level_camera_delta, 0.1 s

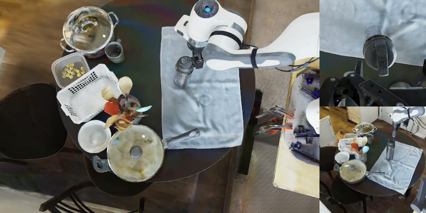R 142 1052 427, 2 100 -2, 20 -3 -98, 89. Camera 1383, 0 98 20, 100 0 0

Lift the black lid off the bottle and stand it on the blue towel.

R474508504502495502500
